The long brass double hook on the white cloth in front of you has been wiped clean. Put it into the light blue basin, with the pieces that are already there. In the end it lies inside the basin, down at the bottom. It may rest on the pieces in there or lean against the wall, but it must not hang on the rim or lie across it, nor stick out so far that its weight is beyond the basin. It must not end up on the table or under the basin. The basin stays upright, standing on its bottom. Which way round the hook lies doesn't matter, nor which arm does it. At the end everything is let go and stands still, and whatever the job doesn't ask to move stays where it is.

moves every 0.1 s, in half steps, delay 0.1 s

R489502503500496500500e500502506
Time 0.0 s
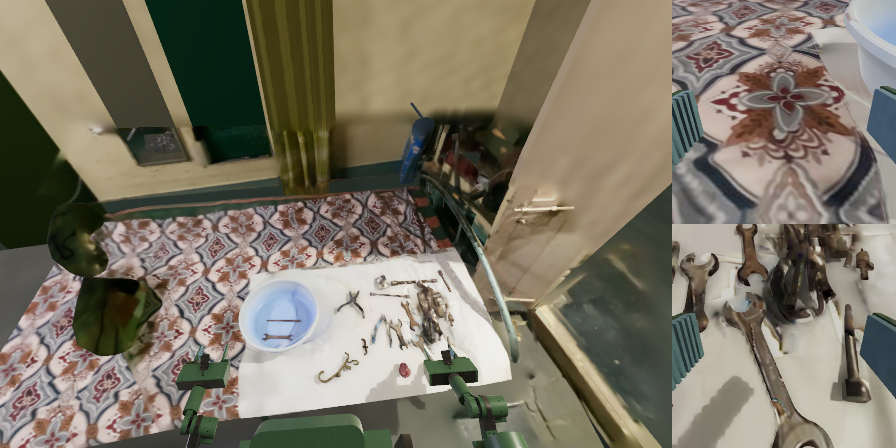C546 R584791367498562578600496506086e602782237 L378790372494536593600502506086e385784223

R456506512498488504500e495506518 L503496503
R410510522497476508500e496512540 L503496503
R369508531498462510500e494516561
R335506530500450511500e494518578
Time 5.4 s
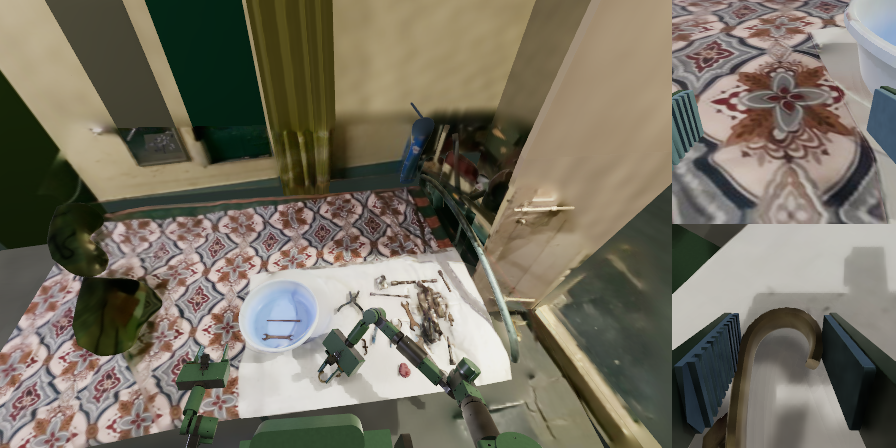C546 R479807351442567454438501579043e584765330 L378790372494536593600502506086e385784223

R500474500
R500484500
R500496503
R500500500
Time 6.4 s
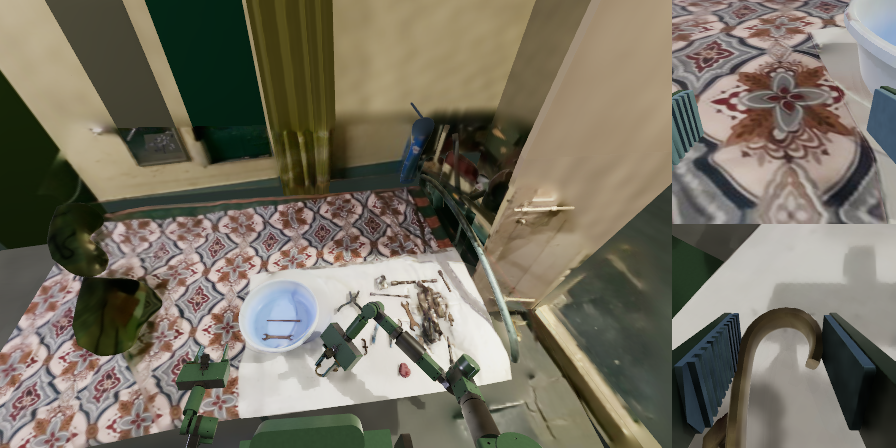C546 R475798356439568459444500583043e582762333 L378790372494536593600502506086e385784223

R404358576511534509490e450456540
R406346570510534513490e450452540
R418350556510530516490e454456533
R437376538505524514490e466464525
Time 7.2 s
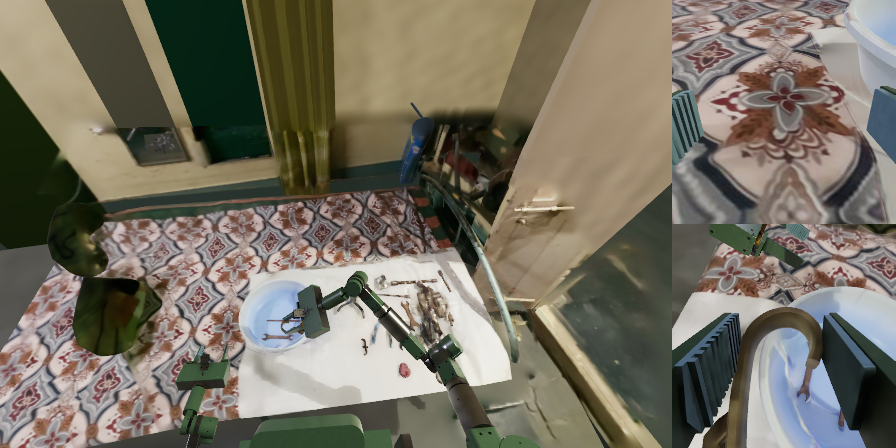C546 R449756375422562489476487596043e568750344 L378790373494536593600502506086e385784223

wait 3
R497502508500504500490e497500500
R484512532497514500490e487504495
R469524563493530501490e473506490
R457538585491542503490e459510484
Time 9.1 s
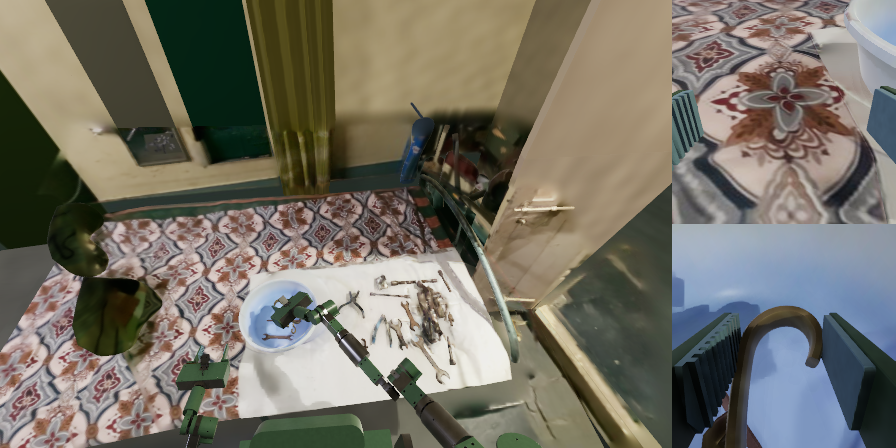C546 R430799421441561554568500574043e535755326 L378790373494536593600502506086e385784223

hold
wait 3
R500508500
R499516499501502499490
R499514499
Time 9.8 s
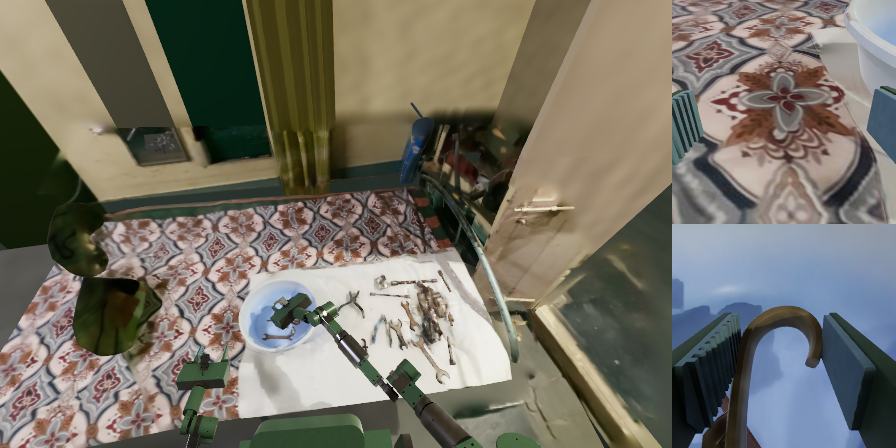C546 R429801421442560554568500573043e534755325 L378790373494536593600502506086e385784223

R497512500
R499512501
R500508500
R499506499
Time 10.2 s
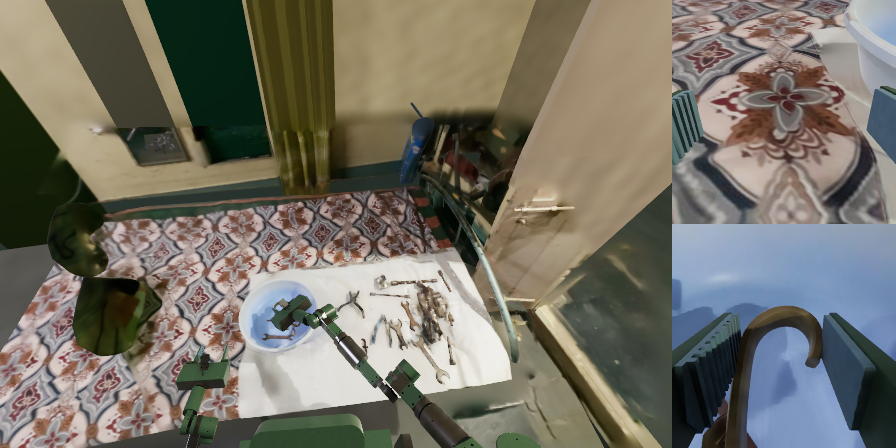C546 R429804421442560555569499573043e533755325 L378790373494536593600502506086e385784223

R499508499
R499506499500500500529
R500502500500500500529e507498507
R500500500500500500522e507498507
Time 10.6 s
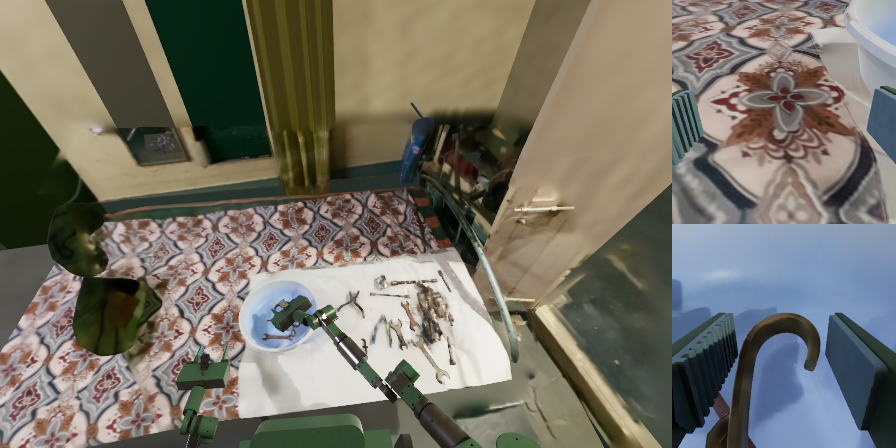C546 R429805421442560555569500573058e533755325 L378790373494536593600502506086e385784223

hold
hold
hold
hold
R500490500500500500508
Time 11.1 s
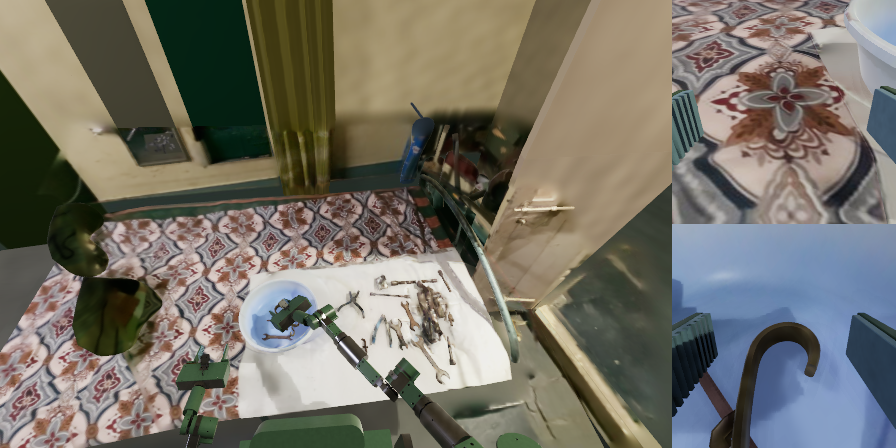C546 R429805421442560555568499573071e534755326 L378790373494536593600502506086e385784223

R500478500500500500508
R500474500500500500510
R500474500500500500508
R500484500
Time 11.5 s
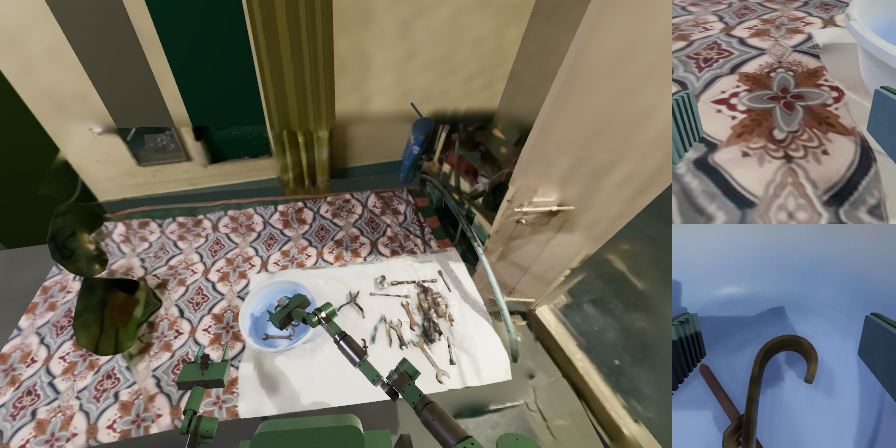C546 R428800421442560555568500573085e534755326 L378790373494536593600502506086e385784223

R500496500
hold
hold
R500484497e504500502
R503448492499498501500e511504503
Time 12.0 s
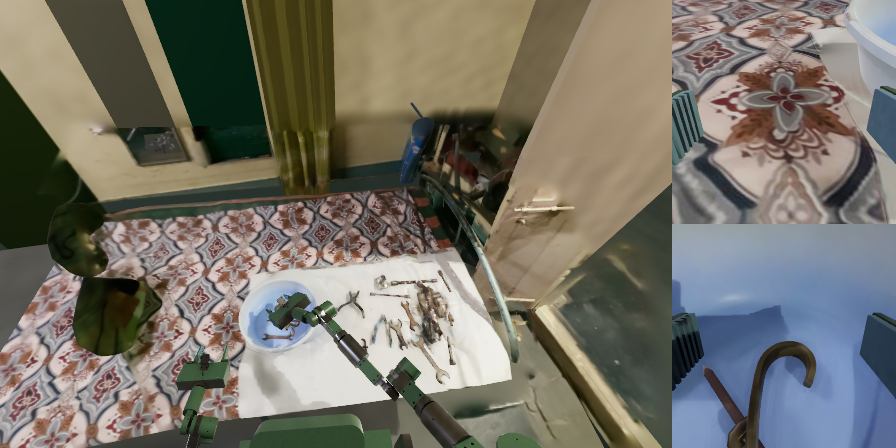C546 R428798421442560555568500573086e535755326 L378790373494536593600502506086e385784223

R510408485e518506505
R522392476e522508506
R530402477501502499500e521508505
R524436485e514506503
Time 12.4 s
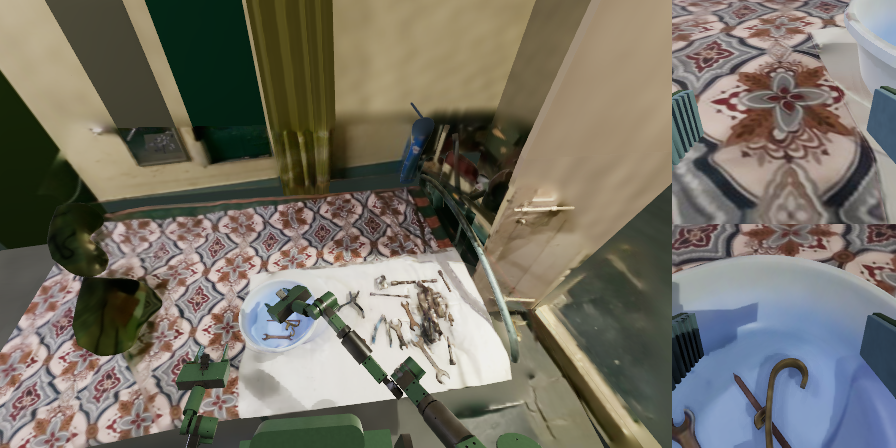C546 R431779417441559555568500573086e538756327 L378790373494536593600502506086e385784223

R511474495e507502502
R504496499
hold
hold
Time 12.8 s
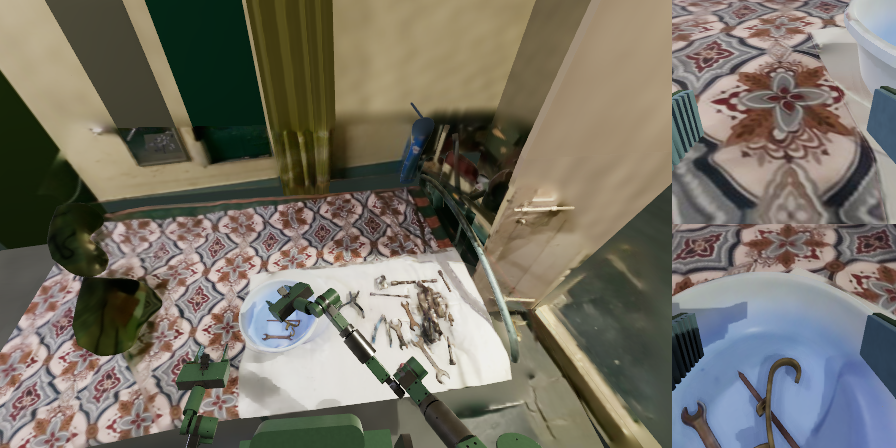C546 R433773416441559555568499573086e539756328 L378790373494536593600502506086e385784223

hold
hold
hold
hold
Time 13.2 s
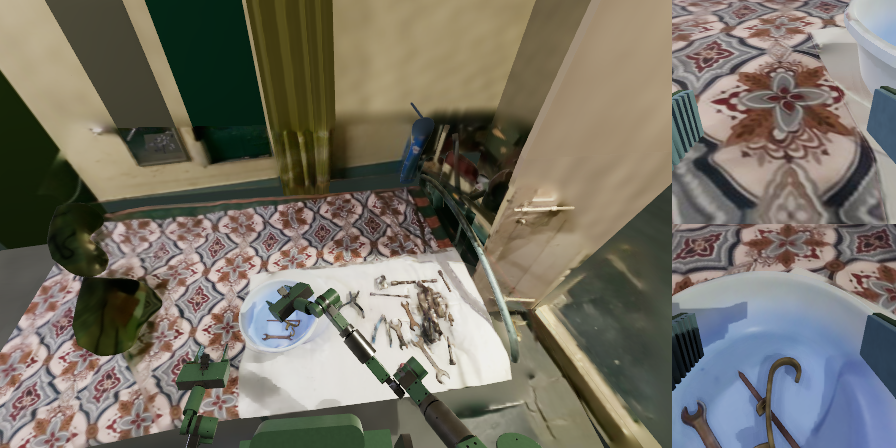C546 R433773416441559555568499573086e540756328 L378790373494536593600502506086e385784223

hold
hold
hold
hold
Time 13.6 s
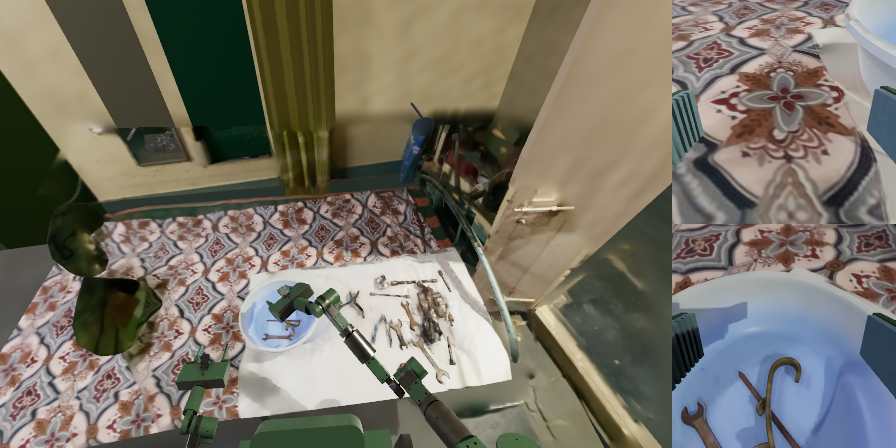C546 R434773416441559555568499573086e540756328 L378790373494536593600502506086e385784223

hold
hold
hold
hold
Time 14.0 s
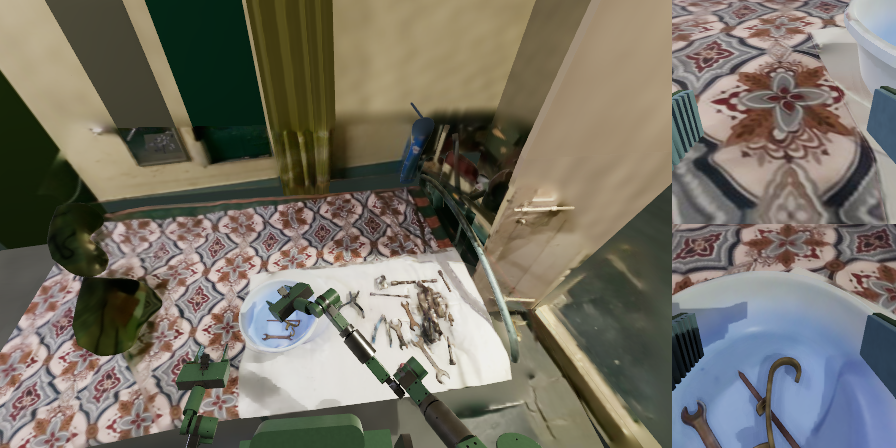C546 R434773416441559555568499573086e540756328 L378790373494536593600502506086e385784223

done
